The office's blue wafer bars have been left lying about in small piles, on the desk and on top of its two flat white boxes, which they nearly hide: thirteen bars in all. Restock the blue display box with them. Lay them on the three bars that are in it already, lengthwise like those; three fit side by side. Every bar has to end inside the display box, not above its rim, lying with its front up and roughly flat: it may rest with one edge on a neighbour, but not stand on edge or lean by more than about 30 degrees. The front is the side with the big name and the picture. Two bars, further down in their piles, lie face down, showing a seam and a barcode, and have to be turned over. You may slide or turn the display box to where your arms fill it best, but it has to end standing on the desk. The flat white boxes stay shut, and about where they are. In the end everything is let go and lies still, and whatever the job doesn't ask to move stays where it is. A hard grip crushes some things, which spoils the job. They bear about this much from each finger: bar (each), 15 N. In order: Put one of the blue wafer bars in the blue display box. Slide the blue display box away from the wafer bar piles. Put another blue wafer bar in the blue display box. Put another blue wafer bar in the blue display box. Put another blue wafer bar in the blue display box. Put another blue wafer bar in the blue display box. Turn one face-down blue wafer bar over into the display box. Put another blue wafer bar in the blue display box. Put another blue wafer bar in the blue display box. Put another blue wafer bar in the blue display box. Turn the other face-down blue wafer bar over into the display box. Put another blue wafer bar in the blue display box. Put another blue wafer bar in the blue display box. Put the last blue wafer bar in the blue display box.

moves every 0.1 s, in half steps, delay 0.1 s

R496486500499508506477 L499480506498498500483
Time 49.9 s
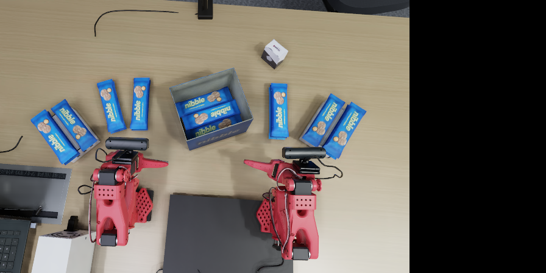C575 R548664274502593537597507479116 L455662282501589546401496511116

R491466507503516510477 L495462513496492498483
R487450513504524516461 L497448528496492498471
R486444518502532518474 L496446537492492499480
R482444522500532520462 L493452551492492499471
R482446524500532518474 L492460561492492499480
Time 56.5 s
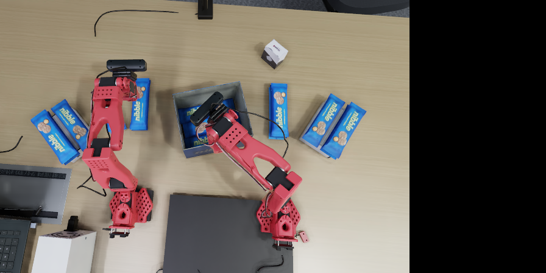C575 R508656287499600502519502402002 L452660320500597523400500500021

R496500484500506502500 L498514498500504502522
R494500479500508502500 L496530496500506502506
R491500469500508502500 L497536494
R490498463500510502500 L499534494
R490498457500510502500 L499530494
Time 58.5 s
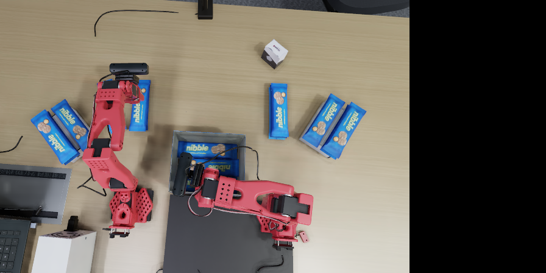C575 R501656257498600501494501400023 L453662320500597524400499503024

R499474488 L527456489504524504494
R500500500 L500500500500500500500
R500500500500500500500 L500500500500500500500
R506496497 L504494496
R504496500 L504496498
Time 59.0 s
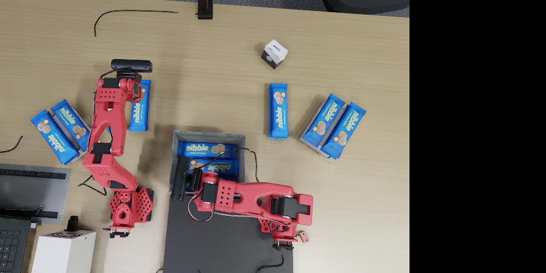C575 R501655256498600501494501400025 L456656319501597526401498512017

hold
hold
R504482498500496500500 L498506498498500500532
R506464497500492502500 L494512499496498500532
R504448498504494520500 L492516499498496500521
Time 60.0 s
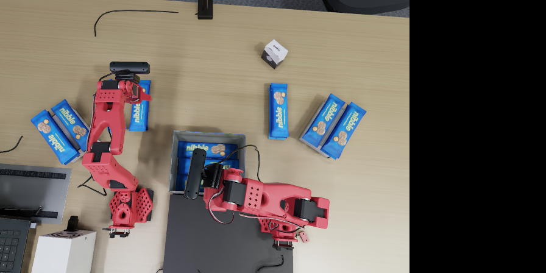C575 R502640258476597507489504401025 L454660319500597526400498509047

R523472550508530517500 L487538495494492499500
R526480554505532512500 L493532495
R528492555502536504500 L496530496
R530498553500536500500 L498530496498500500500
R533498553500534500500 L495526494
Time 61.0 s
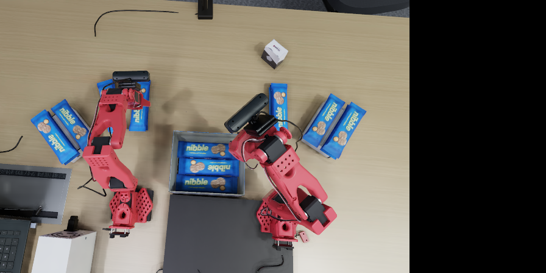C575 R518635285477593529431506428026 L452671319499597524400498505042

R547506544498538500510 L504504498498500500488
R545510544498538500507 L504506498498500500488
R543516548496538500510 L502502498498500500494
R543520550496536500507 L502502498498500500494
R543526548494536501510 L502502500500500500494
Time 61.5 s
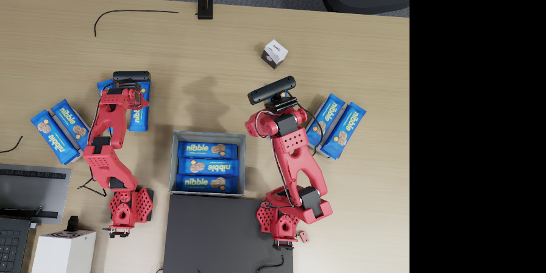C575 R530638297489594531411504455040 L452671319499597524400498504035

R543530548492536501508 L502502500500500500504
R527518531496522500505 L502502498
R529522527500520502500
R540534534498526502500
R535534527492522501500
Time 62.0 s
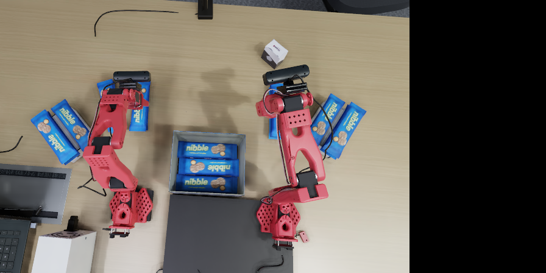C575 R539645307495596529402502479049 L453671319500597524400498504035

R528534519494518501500
R530534517498520500500
R529536511494518501500
R523532508494512501500
R519526506496510500500
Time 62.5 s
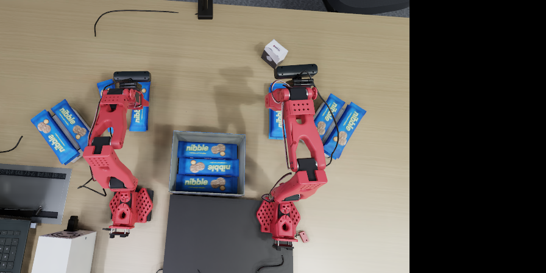C575 R546653312499597526400500495049 L453671319500597524400498504035

R516522502496510500500
R514520501496508500500
R512518501496506500500
R510518501496506500500
R510516501498506500500
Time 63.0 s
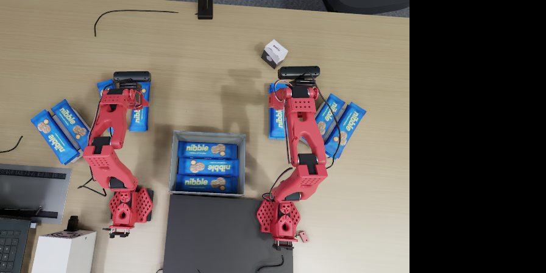C575 R549657313500597523400500501049 L453671319500597524400498504035

R510516501498506500500
R510516499498506500500
R508510497
R504506498
R504504500
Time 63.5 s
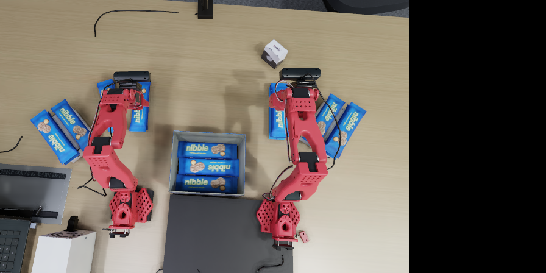C575 R550660314501597523400500504049 L453671319500597524400498504035

R504504498
R504504500
R502502500
hold
hold
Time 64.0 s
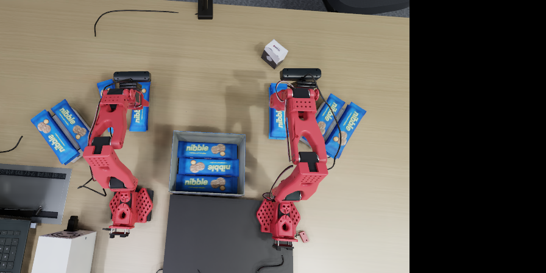C575 R551660314501597523400500505049 L453671319500597524400498504035

R500516500 L502470504502502500500
R498530500 L503440506502504500500
R497526494 L501454508
R500516496 L511448509512512503500
R500514500 L521438494508522503500
R498516498 L524430498510524503500
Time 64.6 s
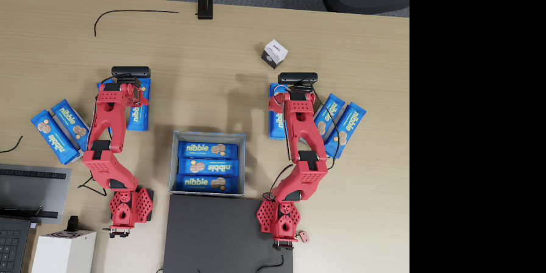C575 R551665314501597523400500505049 L455662317500598522400498509035

R498514498 L529440491510530503500
R500516498 L539440484513538505500
R502510498498498500494 L538444476513538505500
R504504498498496498494 L536446474513538505500
R504500500500498498488 L535452470511538505500
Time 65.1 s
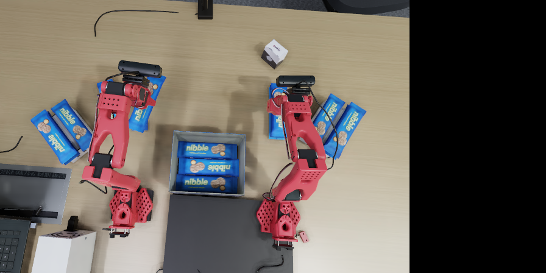C575 R551668314501597523400500505046 L464648312504596527407494537035

R504500500500498500488 L537454470510538503500
R502498500500498500488 L539458468510538503500
R500500500500498500488 L541464468512540501500
R500500500500498500494 L543470466510540501500
R500500500500498500494 L543476464508538501500
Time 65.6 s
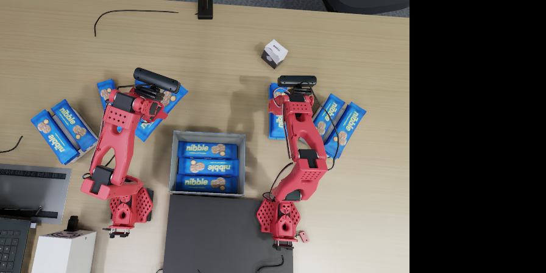C575 R552668314501597523400500505036 L475639303511595529426488566035

R500500500500498500494 L547480463508540499500
R500500500500500500504 L546482461506540499500
L548488459504540500500
L550490459506540497500
L548494453504540498500
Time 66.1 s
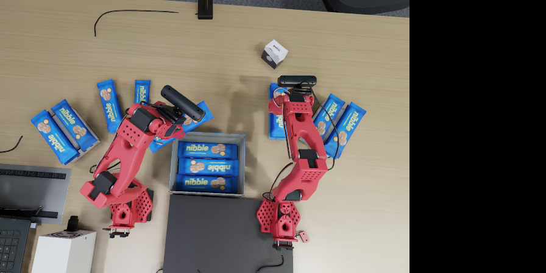C575 R552668314501597523400500504036 L487637292520595525454487588035

L543496451502538500500
L539496448502538500500
L533496450502536500500
L519496470502524500500
L514496475502518498500
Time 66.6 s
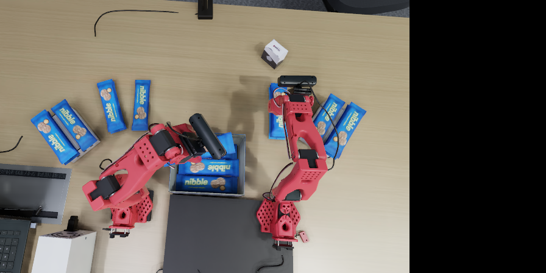C575 R552668314501597523400500504036 L498637279527595518484486598035

L513496471502520498500
L513496473502520498500
L510494479502516498500
L507494485502512498500
L507496487502510498500
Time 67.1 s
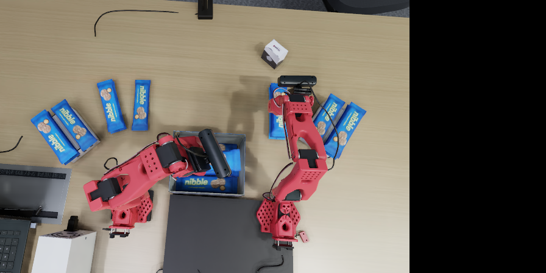C575 R552668314501597523400500504036 L501637273530595514498486599035

L505496487502510498500
L505496487502510498500
L505496487502510498500
L505494487502510498500
L503494494502506498500
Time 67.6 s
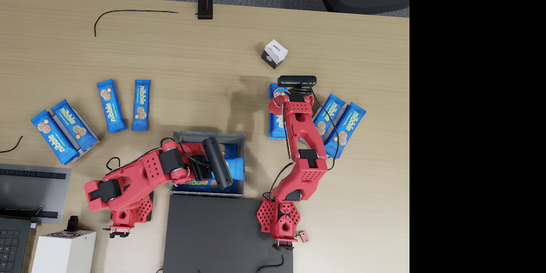C575 R552668314501597523400500504036 L502637269530595511505486599035

L502494500
hold
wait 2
R500470502 L504518502498500504500
R499440506502498500500 L508540501495498509500
R498440504 L504558498495496509500
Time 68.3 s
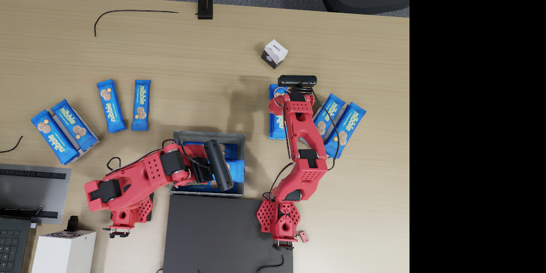C575 R552666313501598520400500504036 L503639268530595511507487599035

R498448504506498499500 L500568496497498508500
R498466498 L497554494497498506500
R496478502 L497550492
R498492502 L499560492
R498494502 L497540494
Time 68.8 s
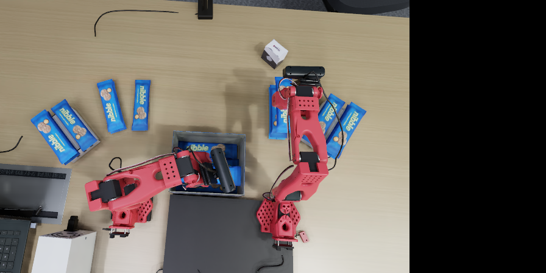C575 R552658313501598522400500504036 L503655267524597508507490599035

R498494500 L498526496
R498494500 L502526496500498500500
R498496500 L500524496
R498496502 L500518498
L500510500500500500514
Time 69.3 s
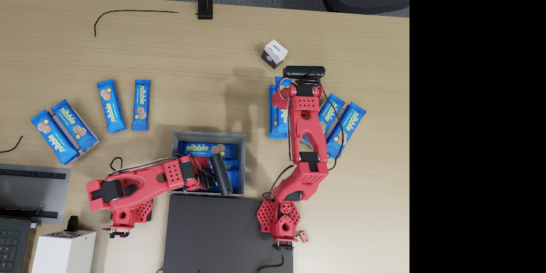C575 R552657313501598522400500504036 L503662266524597508507490599035

L500504500500500500507
L502496504
L501492506
L505466506502498496500
L506442503
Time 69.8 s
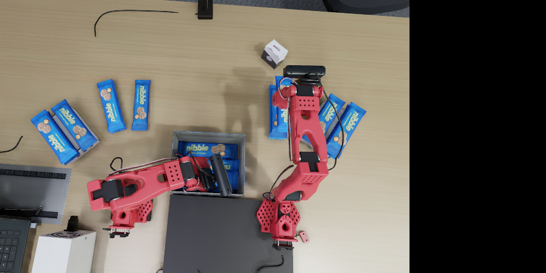C575 R552657314501597522400500504036 L503662266522597507507491599042

L511426507503500492500
L509424507503500490500
L509422505505498487500
L507454505503498490500
L494460521503490492500
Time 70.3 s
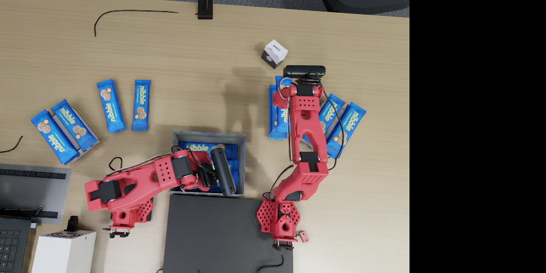C575 R552657314501597523400500504036 L504646266526596508508489599042

L481446534503480494500
L487456527503484492500
L482484536502478496500
L469498553500466500500
R489496493498492498500 L464498560500462500500
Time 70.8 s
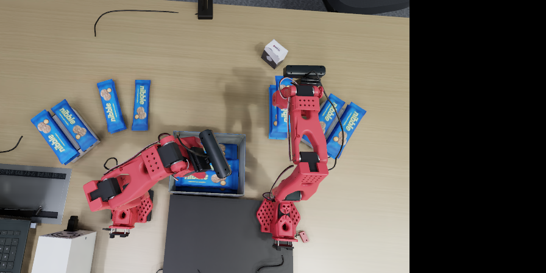C575 R552657314501597523400500504036 L500638274527595514490488599042

R479490488498482498500 L461498556502462498500
R470480485500472496500 L457496553502462498500
R464476484502466496500 L453498549500462500500
R466476479502466496500 L452498545500462500500
R465476475499464494500 L448498541500462500500
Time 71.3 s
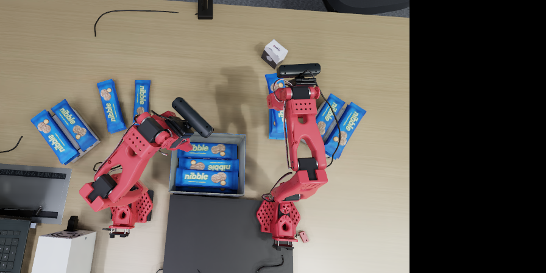C575 R546651311499597526401503483036 L489638289521595523457488590042

R467476475501464494500 L448500541502460498500
R469478475501466494500 L450504539502460498500
R471480473501466494500 L452504539502460498500
R469480473502466496500 L452500541502460496500
R469482471502466496500 L454506541500460496505
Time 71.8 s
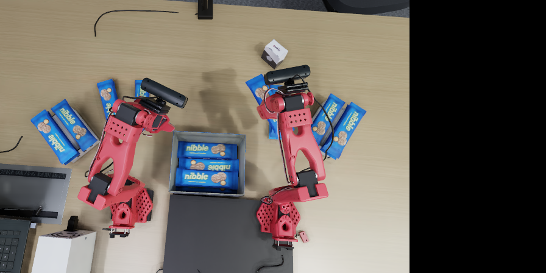C575 R537643305495596528412509453036 L476638298513595529430488570042

R469486469502464496500 L454510541500460496505
R467490469501464494500 L454512541500460496505
R465490469502464496500 L454516541500460496500
R463490470500466496500 L452518539500462496500
R463492470500466496500 L447520537500462496500
